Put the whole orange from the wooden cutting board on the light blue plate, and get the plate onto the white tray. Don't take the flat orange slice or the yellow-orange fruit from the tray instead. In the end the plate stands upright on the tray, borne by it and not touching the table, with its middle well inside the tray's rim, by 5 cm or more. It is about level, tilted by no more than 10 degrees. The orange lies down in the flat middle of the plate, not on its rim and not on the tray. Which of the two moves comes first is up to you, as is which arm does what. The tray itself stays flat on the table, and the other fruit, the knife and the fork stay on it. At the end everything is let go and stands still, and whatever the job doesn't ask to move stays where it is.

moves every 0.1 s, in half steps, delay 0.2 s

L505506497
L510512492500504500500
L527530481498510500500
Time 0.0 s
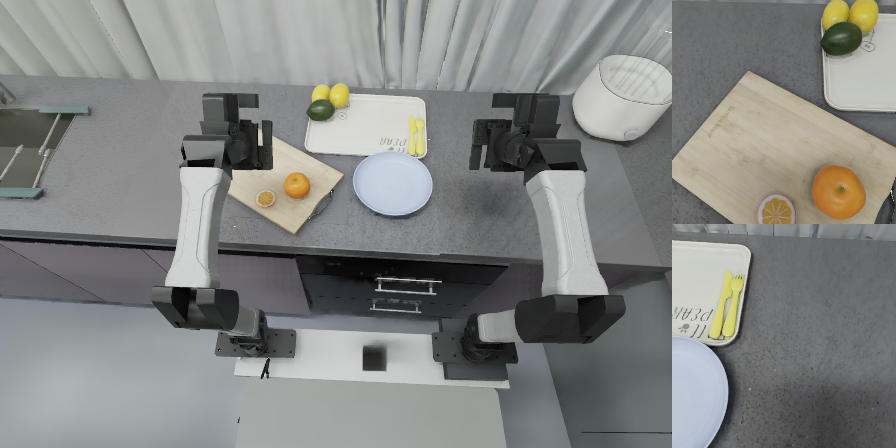C560 R582662384505570572600499494073 L448663384504570571600499495074

L541552470496516501500
L554574461492520500500
L558580461492520500500
L552574466494518501500
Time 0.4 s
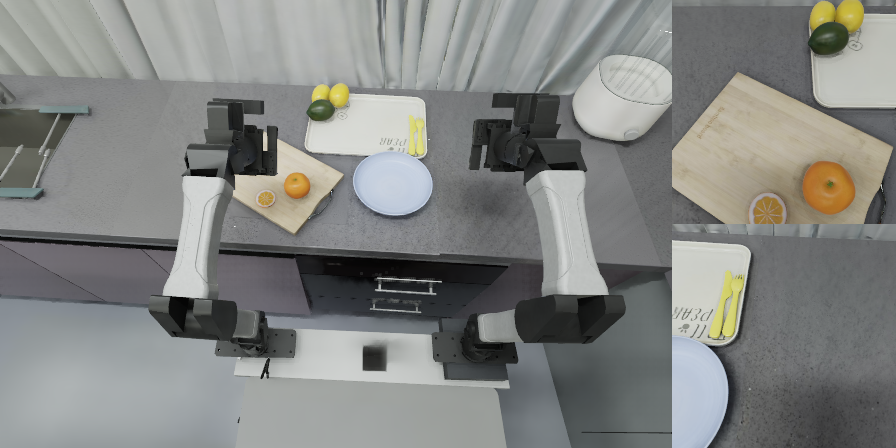C560 R582662384505570572600499494073 L453666380509569572599499488074

L549574482496516501500
L544574495498514502500
L538574504498512502500
L525558506498506500500
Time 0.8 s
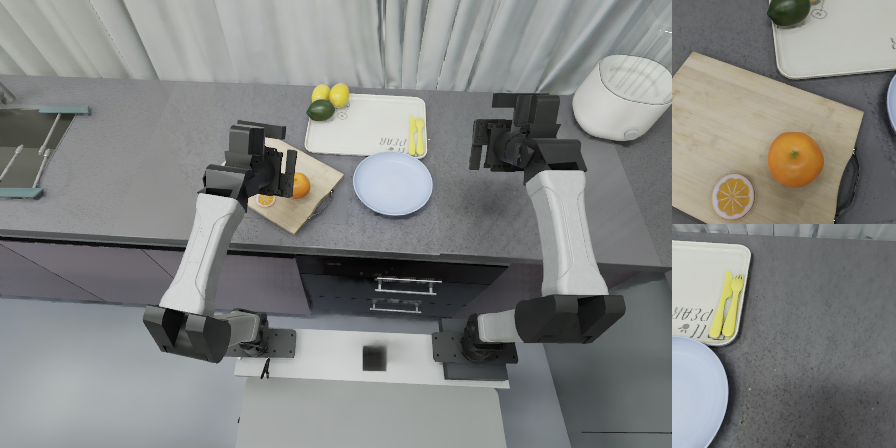C560 R582662384505570572600499494073 L460675375516570569598499479074

L515546516
L510538521
L507540522
L508546518494500501500
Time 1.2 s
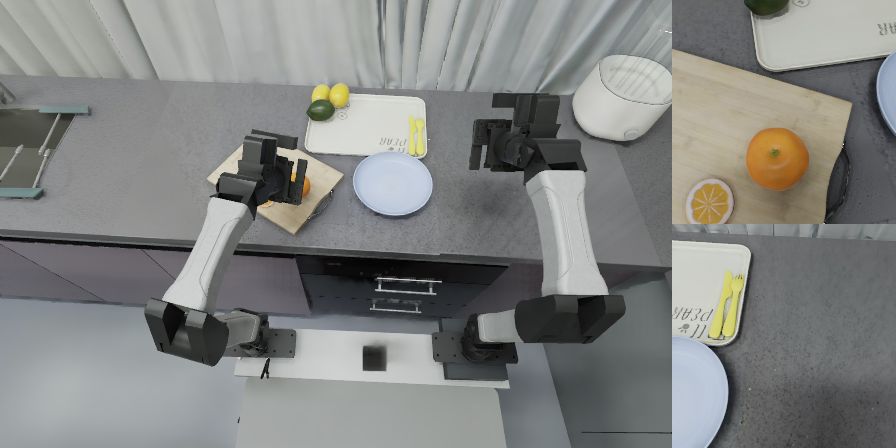C560 R582662384505570572600499494073 L464681377519569570597499474074

L507552516491500502500
L505556513489500504500
L506560511487498503500
L506560511487500503500
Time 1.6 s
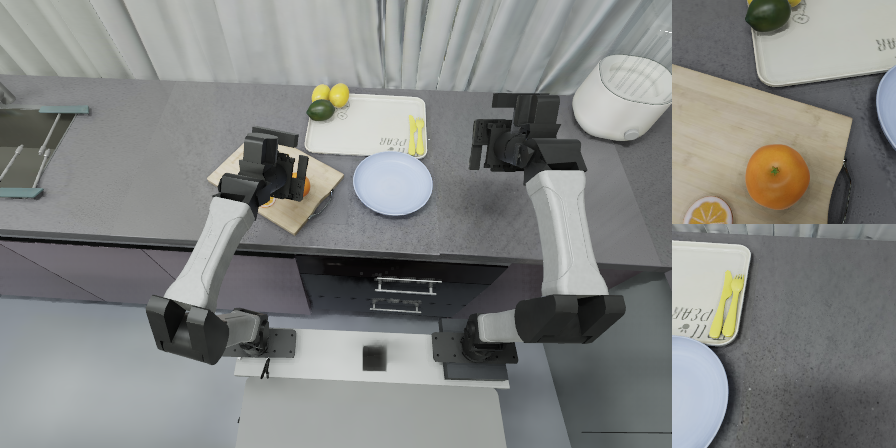C560 R582662384505570572600499494073 L465682380520567572597499474074

L506560510487500503500
L503556505487498503500
L502552500487498503500
L500548498487498503500
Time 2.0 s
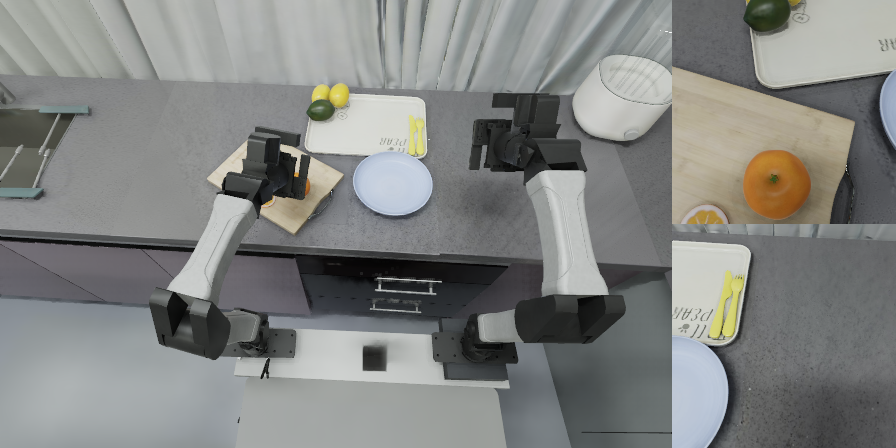C560 R582662384505570572600499494073 L465683382520567572597499474074

L501548496487498503500
L501548494485498503500
L499548494485498503500
L499542494487498503500
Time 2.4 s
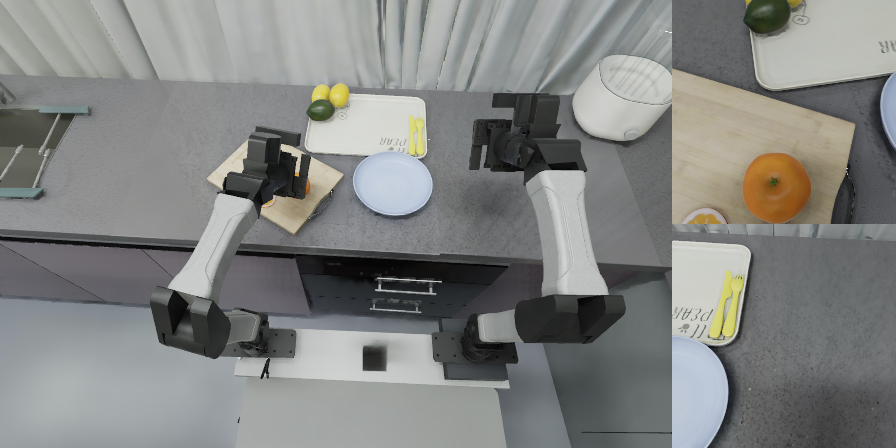C560 R582662384505570572600499494073 L466684383520566572597499474074

L497528495491500502500
L498510498
hold
hold
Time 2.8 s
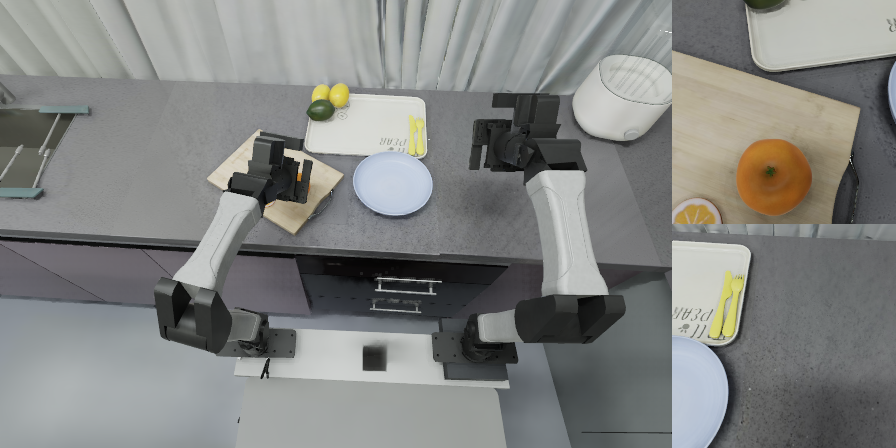C560 R582662384505570572600499494073 L466689382519571568597499474074

hold
L498506508
L497512516500498502500
L496528536500496502500
L496538554
L500544564
L502544566504496499500
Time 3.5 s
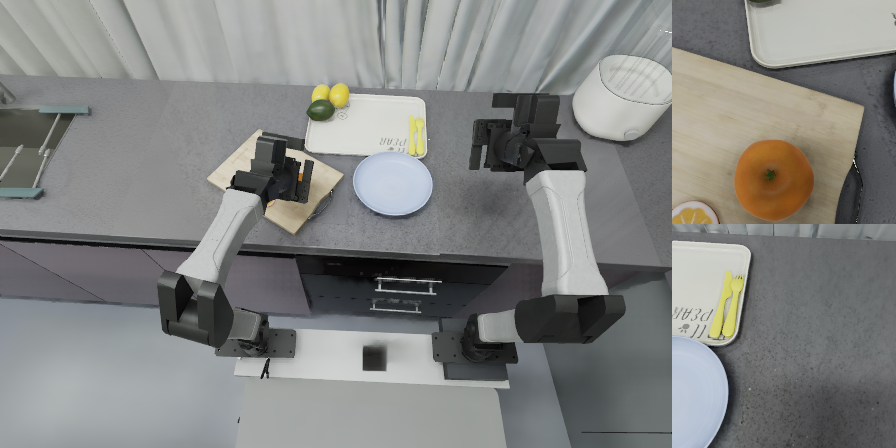C560 R582662384505570572600499494073 L467693385518573566597499475074

L503536560506496499500
L504528556509498498500
L502520548509498498500
L502516539509498498500
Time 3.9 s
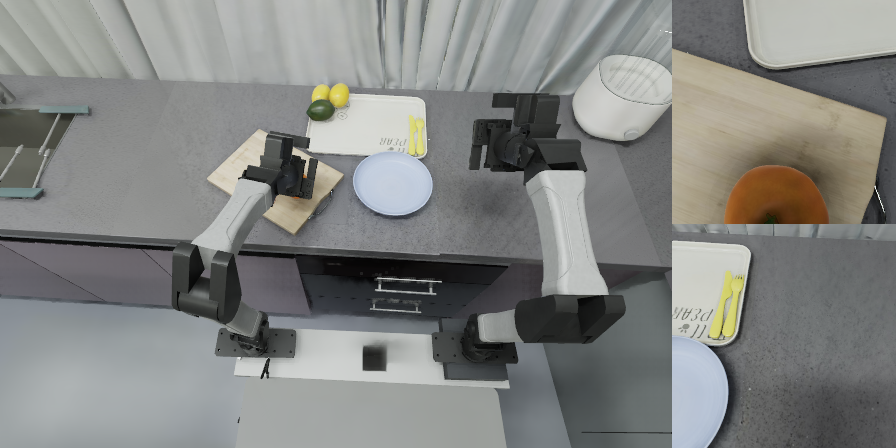C560 R582662384505570572600499494073 L468702393517574565597499475074

L498508528506498499500
L496502520506498499500
L495498513504498499460
L494496511504498499460
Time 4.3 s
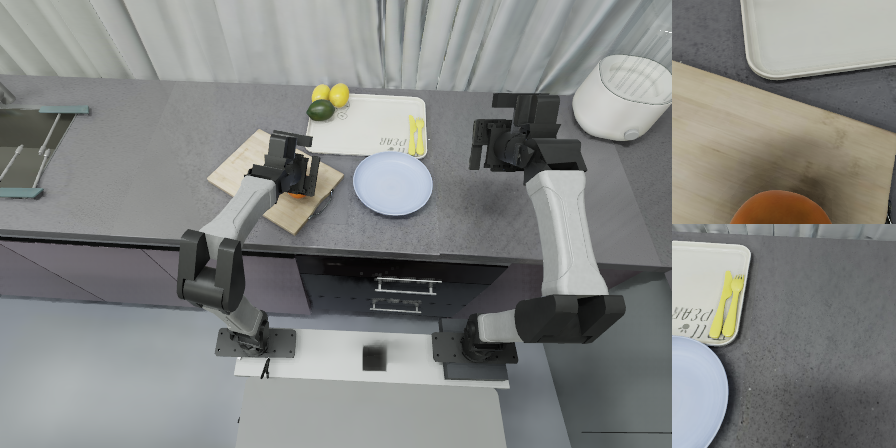C560 R582662384505570572600499494073 L469704397518572567597499475074

L494498509504498499460
L494498509504498499460
L494498507502498500460
L495498505502498500460
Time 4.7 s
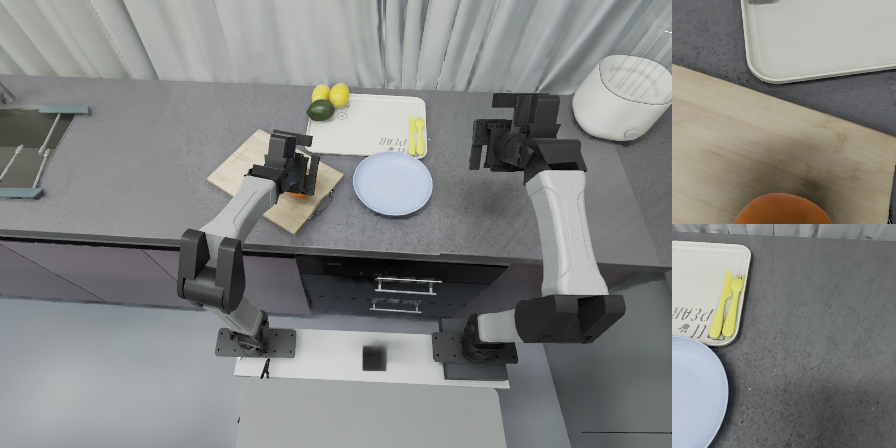C560 R582662384505570572600499494073 L469704397518571568597499476067

hold
hold
L500492502
L500484500
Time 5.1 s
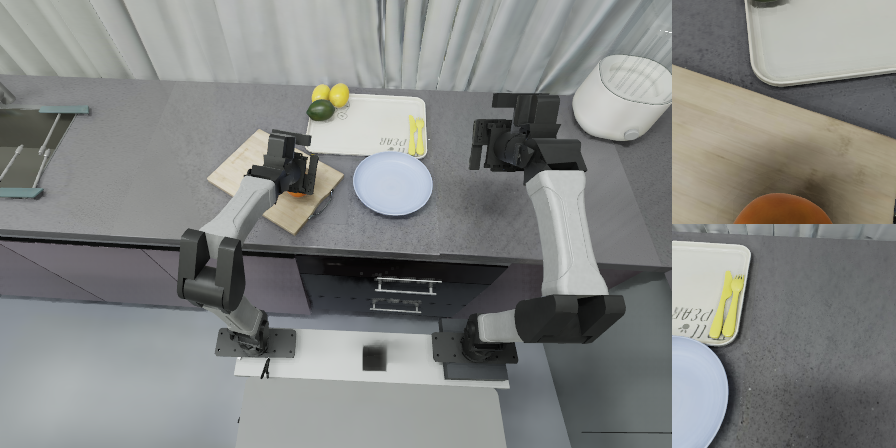C560 R582662384505570572600499494073 L468704398517571568597499476066

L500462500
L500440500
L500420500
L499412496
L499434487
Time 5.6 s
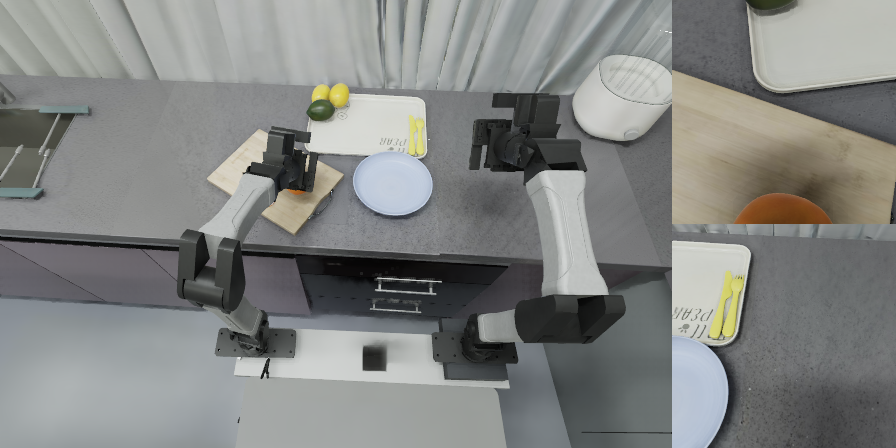C560 R582662384505570572600499494073 L468698400517570570597499476066

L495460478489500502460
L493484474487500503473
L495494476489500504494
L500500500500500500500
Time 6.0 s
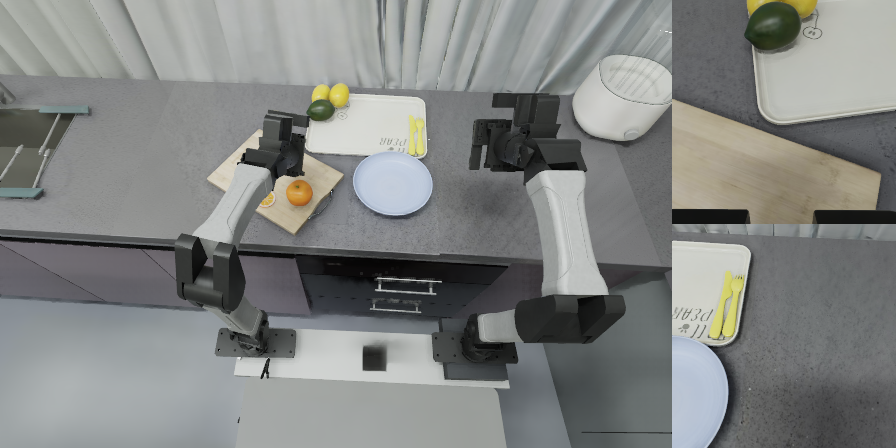C560 R582662384505570572600499494073 L469690401518568571597499477000

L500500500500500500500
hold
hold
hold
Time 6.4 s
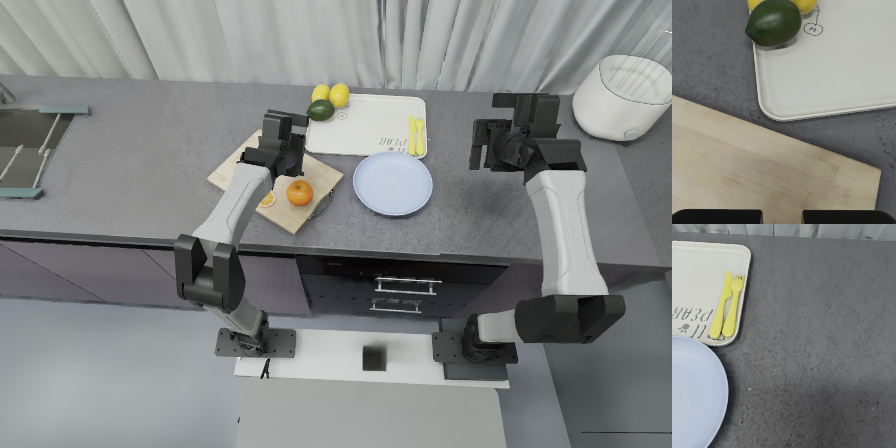C560 R582662384505570572600499494073 L469690400517568571597499477000

L498500489498500500540
L496498479498500500540
L494492454498502502540
L489482428498502502540
L486464407500504500527
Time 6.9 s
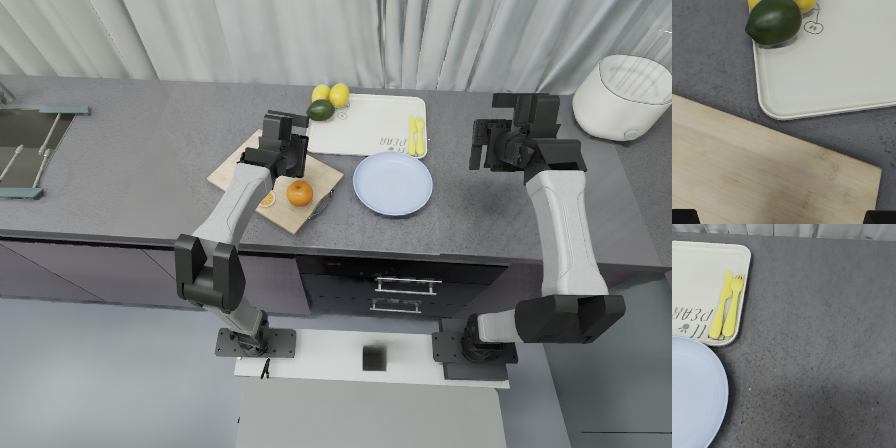C560 R582662384505570572600499494073 L468691399517570570597499477047

L486452395500504500517
L487458393498506500500
L488474389491506502500
L489490391487506503500
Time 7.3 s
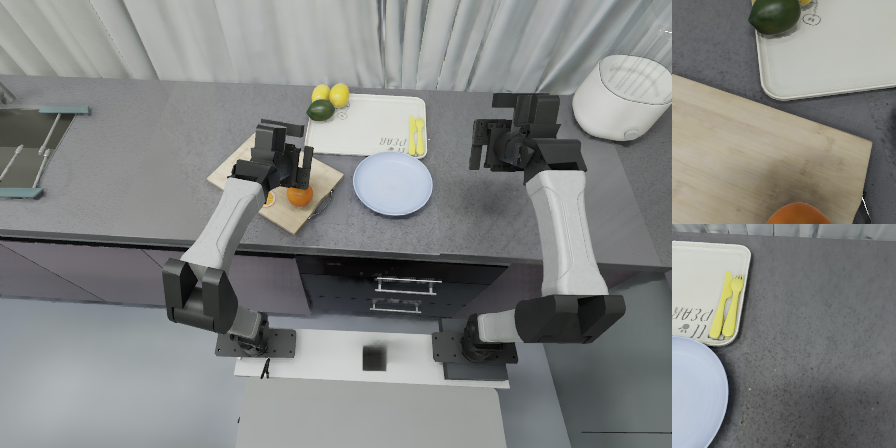C560 R582662384505570572600499494073 L465685389518567572597499477075

L492496396485508503500
L494498407487508503500
L497502430489506502500
L504516452489506502500
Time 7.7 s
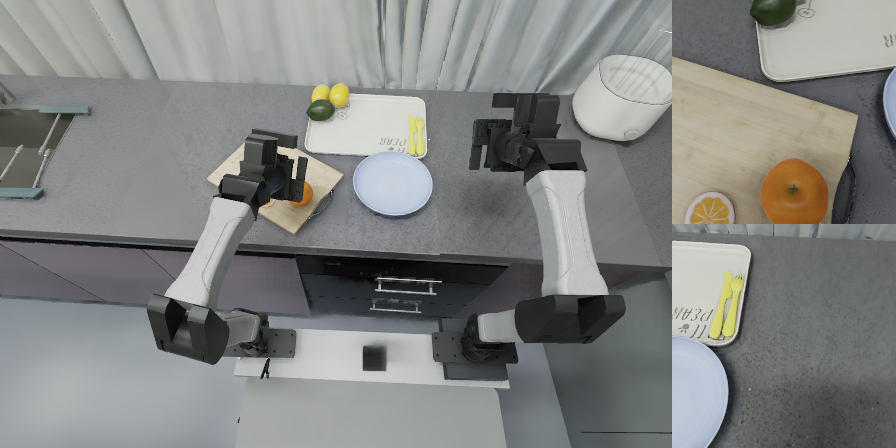C560 R582662384505570572600499494073 L463682377518568571597499476074

L507526469489506502500
L509532477491506502500
L510526484494506501500
L510518490496506499500
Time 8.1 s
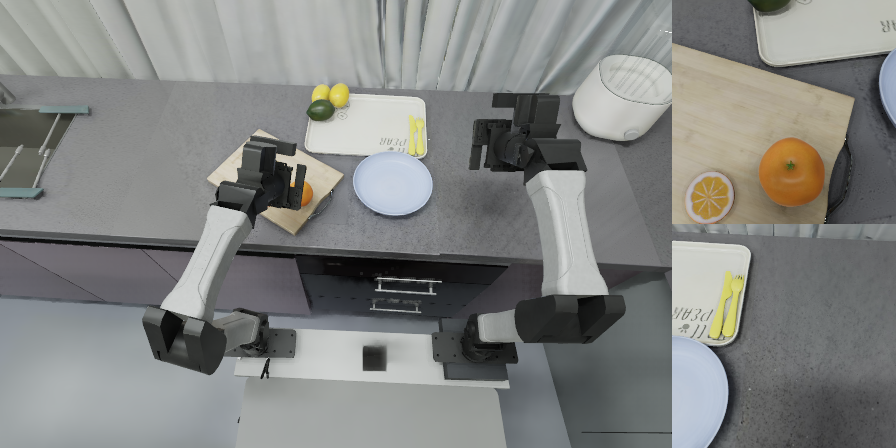C560 R582662384505570572600499494073 L463684374518570569597499475074

L513510499
L515508505
L515512507
L515512505
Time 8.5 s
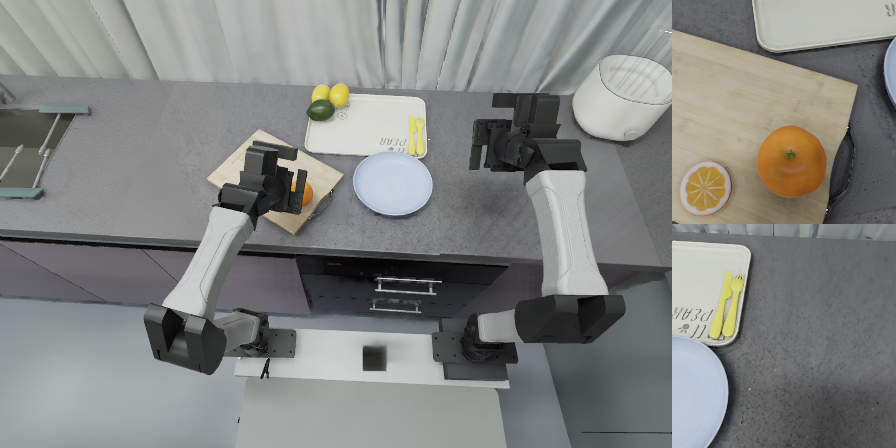C560 R582662384505570572600499494073 L463687374518571568597499475074

L514506501
L513502497
L511500496
L511500494
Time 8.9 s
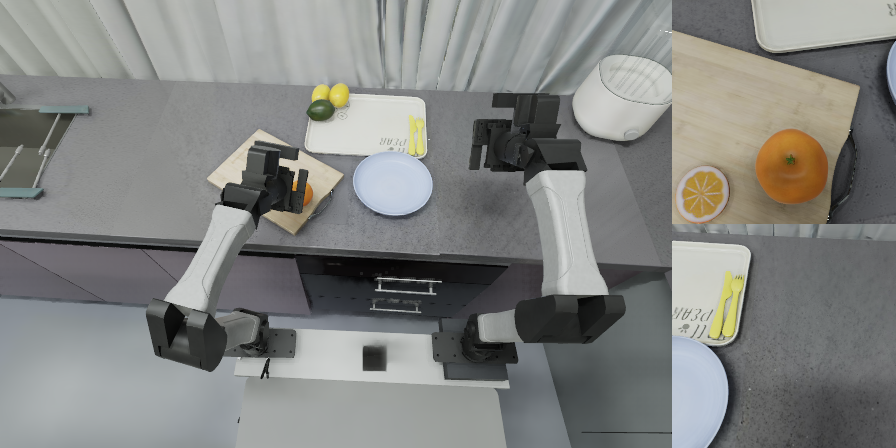C560 R582662384505570572600499494073 L463688375518572568597499475074

L511500494
L511500494
L507500495
L505500497
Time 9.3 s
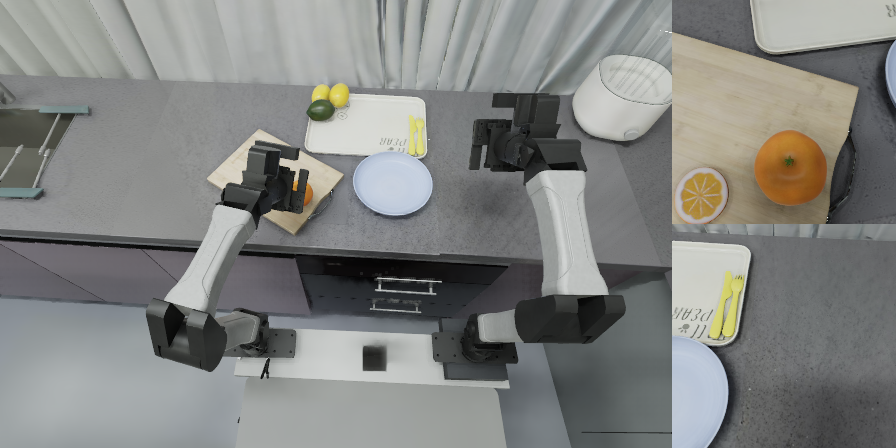C560 R582662384505570572600499494073 L464689375518572567597499474074

L503498497
L503498497
L502496498
L502496498
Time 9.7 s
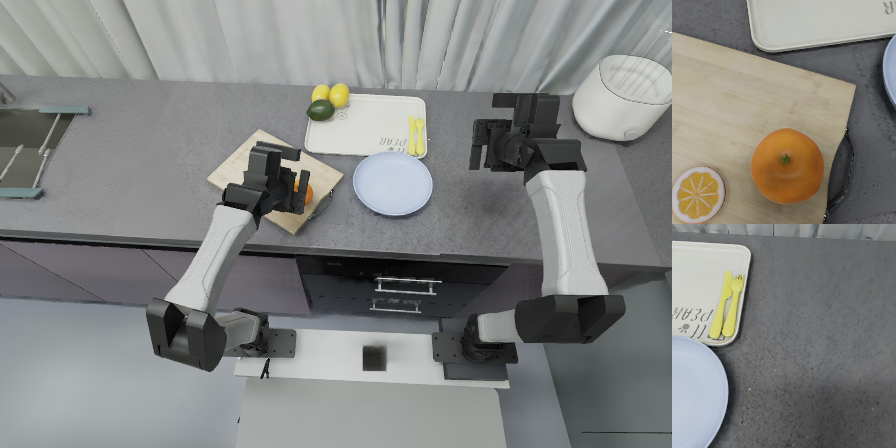C560 R582662384505570572600499494073 L464689374519572567597499474074

L502496498
hold
hold
hold
hold
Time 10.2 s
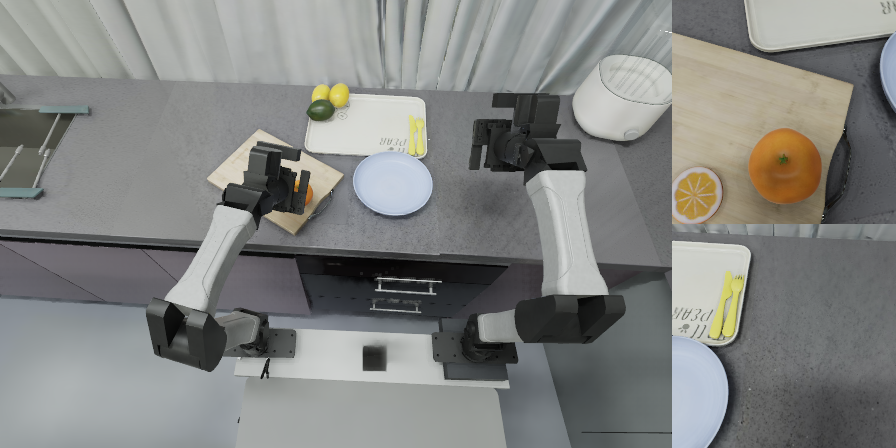C560 R582662384505570572600499494073 L465689374519572567596499473074

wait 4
L501502504
L504508511
L509524526
L515538542
L517556553
L516566557
L511550543
L509540541
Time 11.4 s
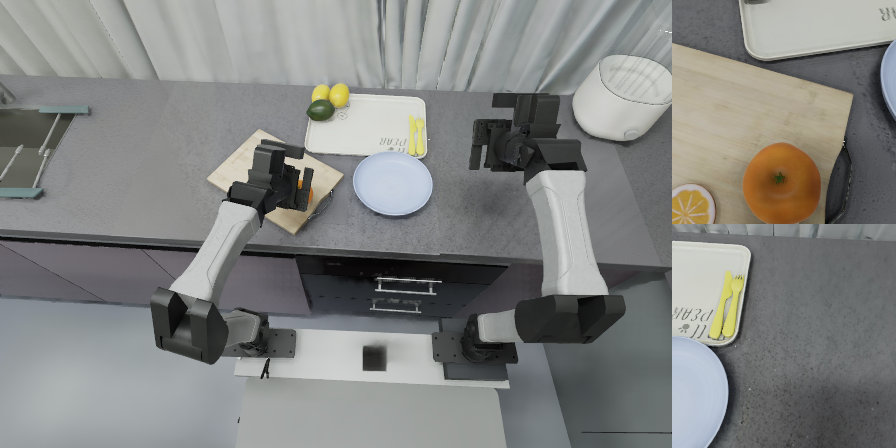C560 R582662384505570572600499494073 L467692379520571568596499473074

L510534539
L508540537
L508544530
L507542526
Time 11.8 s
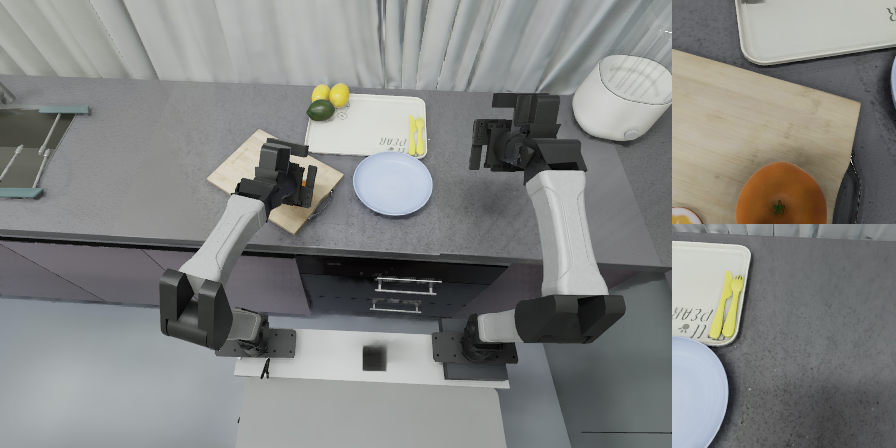C560 R582662384505570572600499494073 L468697385520570568596499473074

L505536524
L504536521
L503532515
L501534515
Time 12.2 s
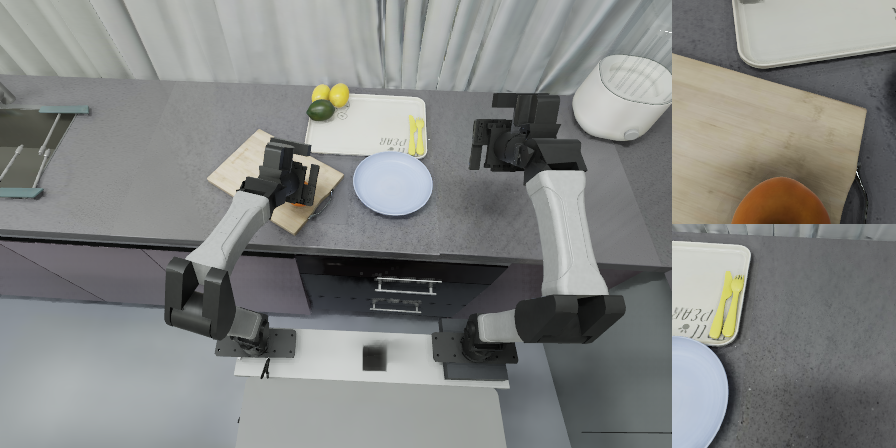C560 R582662384505570572600499494073 L469700388521570568596499472074

L503536515
L503536515495498503500
L502534511495498503500
L498530508495498503500
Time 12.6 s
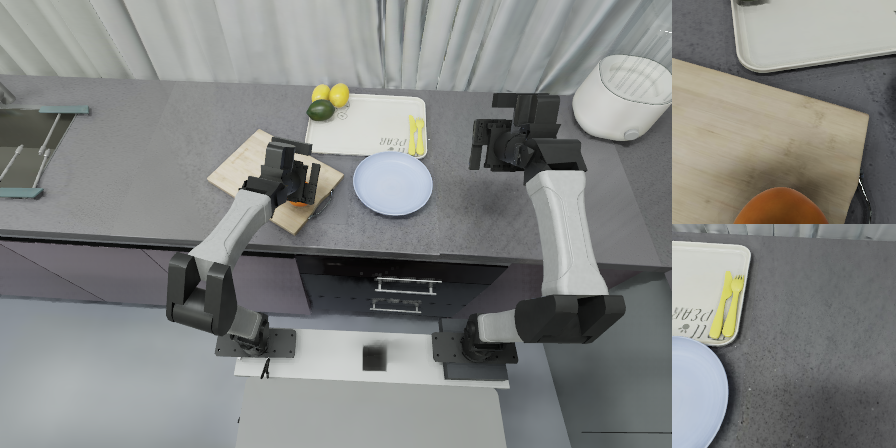C560 R582662384505570572600499494073 L470701390521570569596499472074

L497528505495498503460
L497528505493498503460
L495528505493498503460
L497528505493498503460
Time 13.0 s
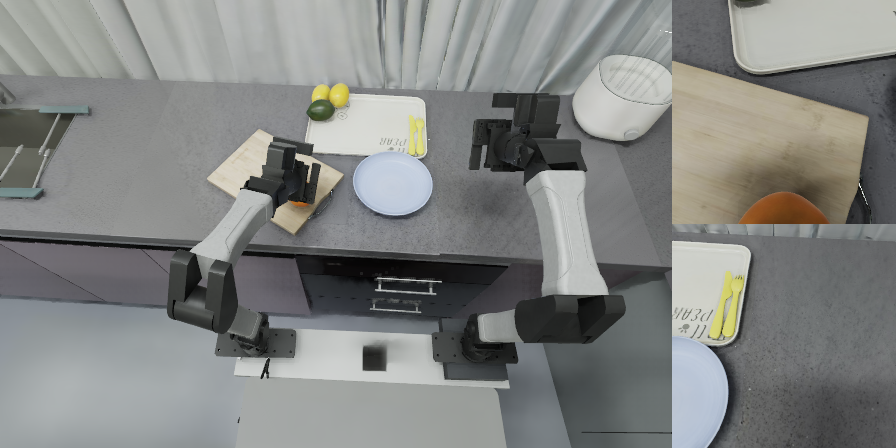C560 R582662384505570572600499494073 L470701390521569569596499472065

L496528501493498505460
L493528496491498504460
L492526490489498504490
L491526486489498506490
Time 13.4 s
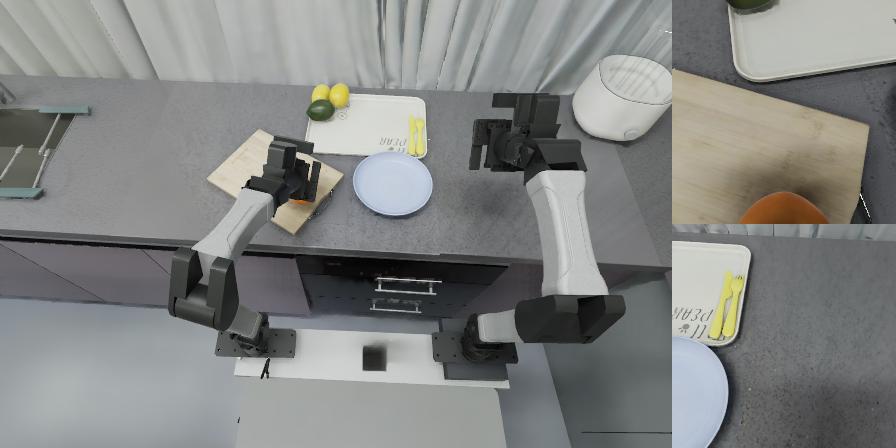C560 R582662384505570572600499494073 L471701392522567571596499472064

L491526486489498506490
L491526486489498506490
L491526486487498505490
L491526484487498505490
L491526484487498505490
L491526484487498505490
L491526484487498505490
L491526484487498505490
L491518484487498505490
L491508484487498505490
L491482484487498505490
L491458484487498505490
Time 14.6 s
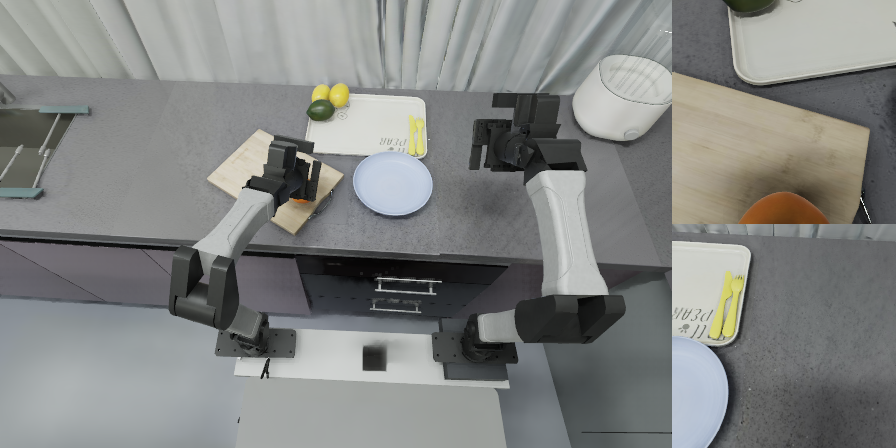C560 R582662384505570572600499494073 L471701393522567571596499472064

L491432484489498504490
L492410488
L493414492
L493434492
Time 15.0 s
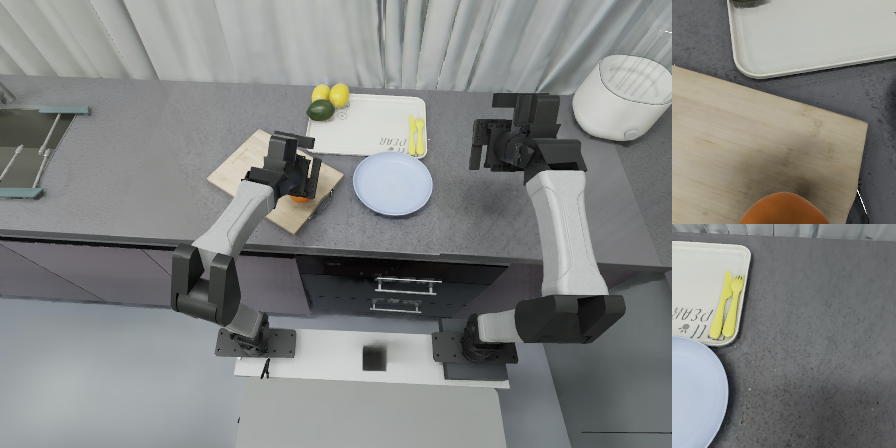C560 R582662384505570572600499494073 L471696392520572567596499472064

L490462488
L492476488
L493476492
L494472499
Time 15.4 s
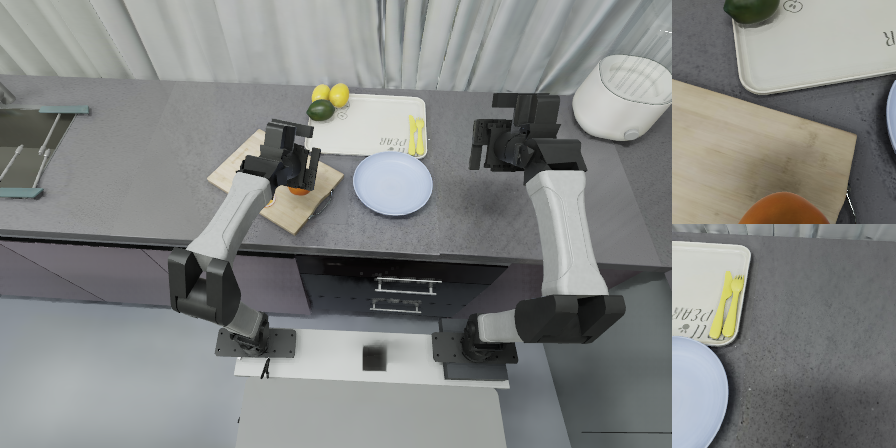C560 R582662384505570572600499494073 L471691391520572566596499472064

L496470501
L495468503506498499490
L497470503506498499490
L498480502
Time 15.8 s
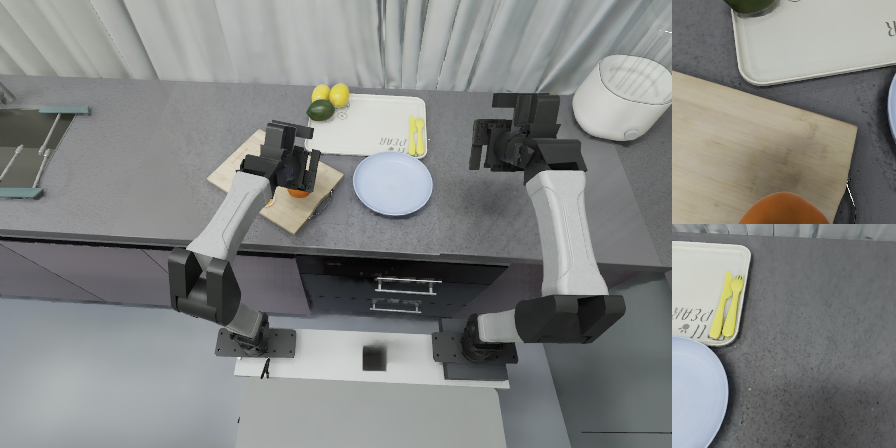C560 R582662384505570572600499494073 L470690391520573565596499472064

L496488499
L497492497
L497492497
L498492500
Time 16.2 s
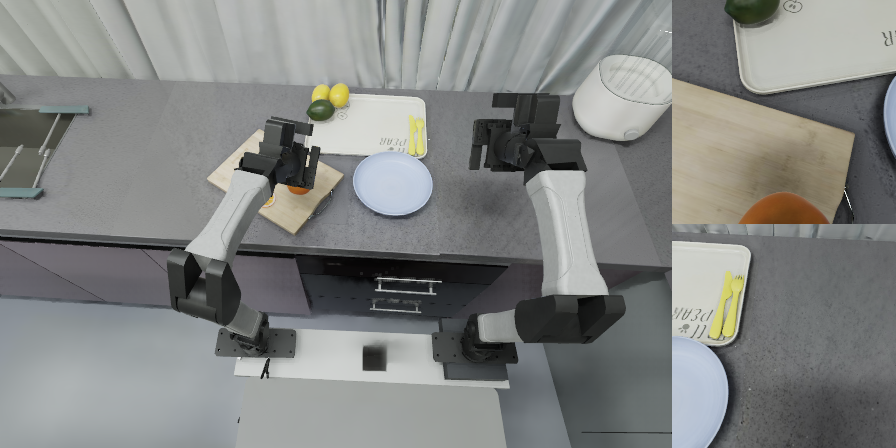C560 R582662384505570572600499494073 L471688391520572566596499472064

L498492500
L498492500
L498492500
L498492502
L500494500
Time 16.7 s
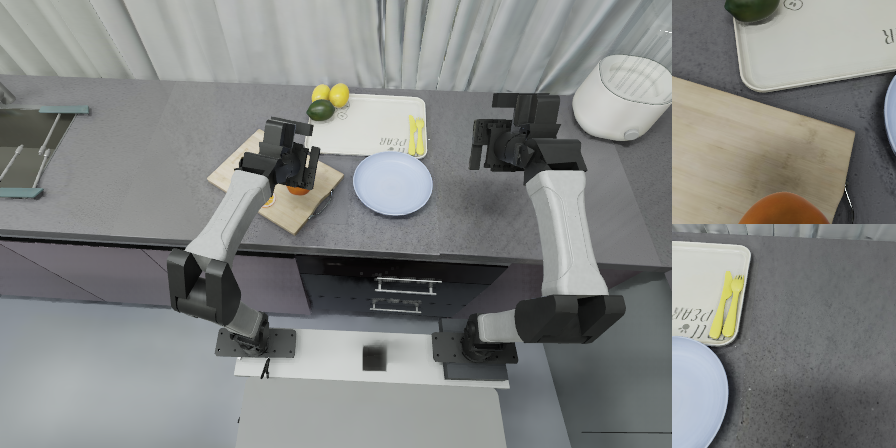C560 R582662384505570572600499494073 L470688391520572566596499472064

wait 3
L510500502500502500490
L520500504500504500490
L547500508500510500490
L573504512500514500490
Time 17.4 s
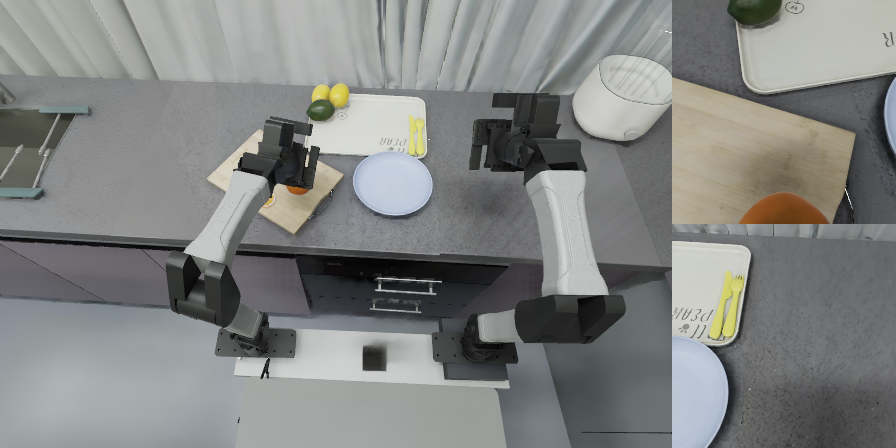C560 R582662384505570572600499494073 L470687391520572567596499472064

L593514516498518500490
L596528519494518501490
L593536523492516500490
L595532525494514501490
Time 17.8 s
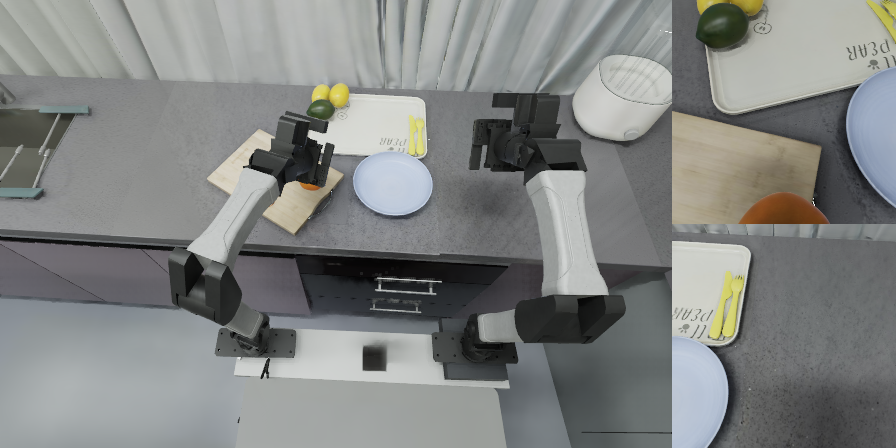C560 R582662384505570572600499494073 L482684391527570566593500463064

L597526525496514499490
L599524526496516499490
L569526519496510499490
L569528519496510501490
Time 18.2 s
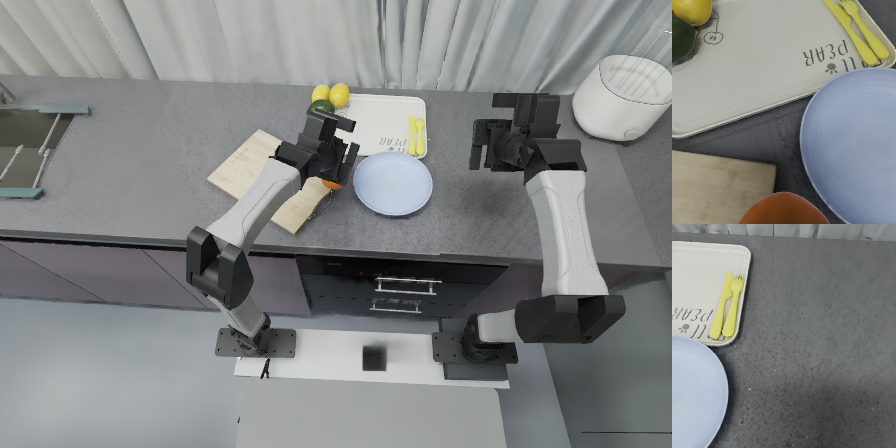C560 R582662384505570572600499494073 L497685394533570563589500454064

L576532519496512501490
L595530523496516501490
L575536514493512503490
L573540512491512502490
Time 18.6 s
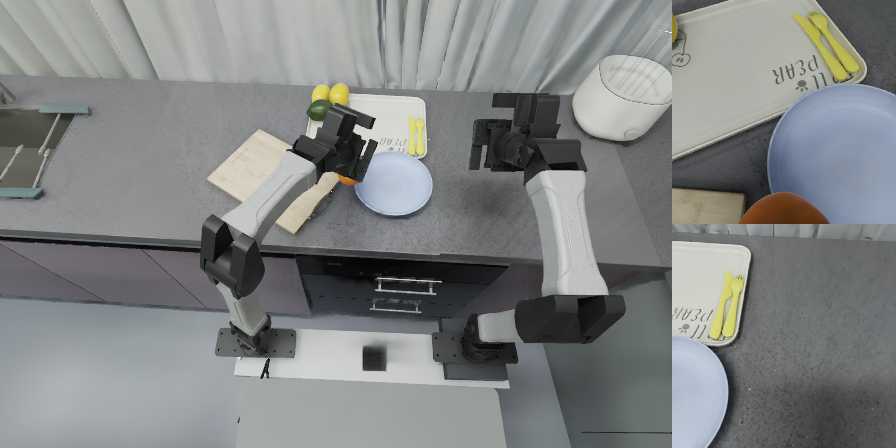C560 R582662384505570572600499494073 L507684397538569562585500448064

L575540512491514504490
L591540514491516504490
L573544504490514506490
L570560499488516508490
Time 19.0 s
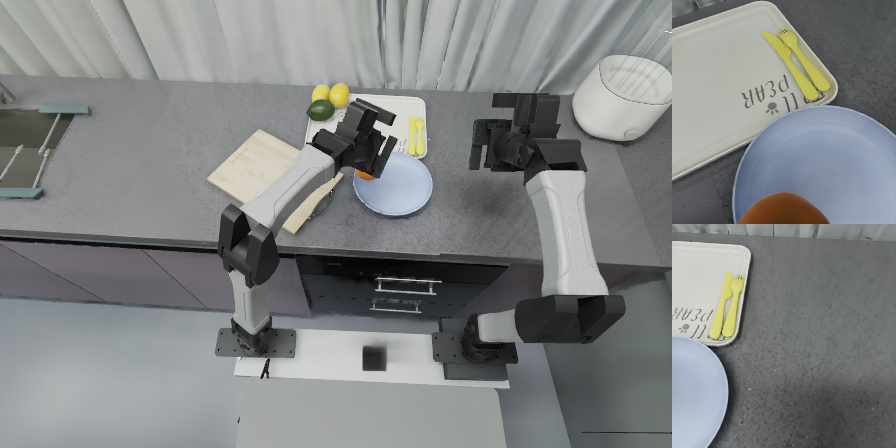C560 R582662384505570572600499494073 L519683400543567561582500443064

L569572501486516507490
L571572505488516508490
L553596499488514508490
L533614491488512508490
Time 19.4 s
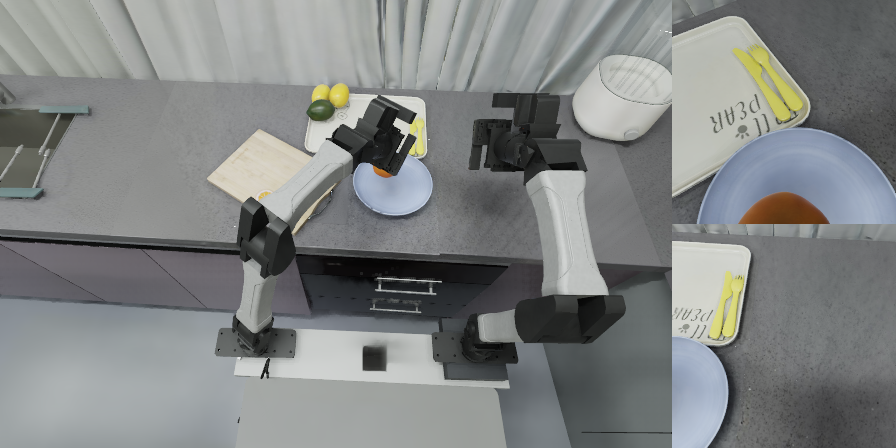C560 R582662384505570572600499494073 L528684402545567559579500439064

R497502497499502504471 L518616492490510506490
R493504496499504506471 L515616497493508505490
R485510493495510513483 L518588500496508501490
R480516487494514519505 L523566505498508498490
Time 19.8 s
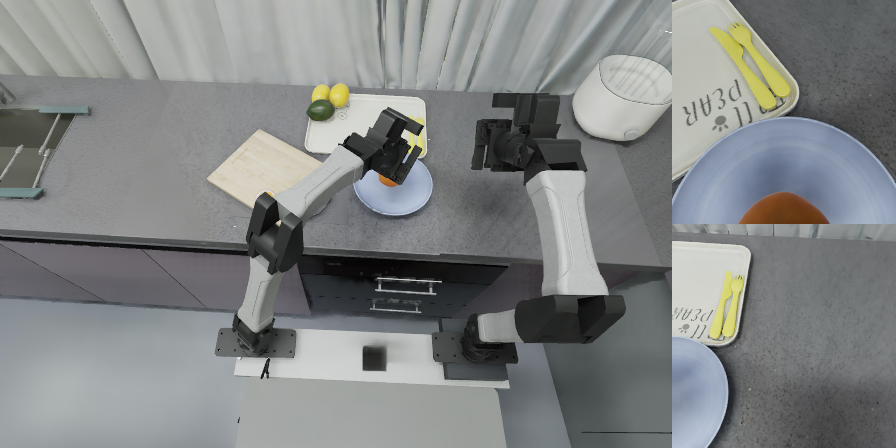C560 R582662384505570572600500493040 L530698400543572554578500437064

R471524481490522526500 L523550505501508496490
R463534473486526534500 L520548502498508498490
R454542467483528539500 L517550498496508501514
R453550461480532543500 L515544495496508501510
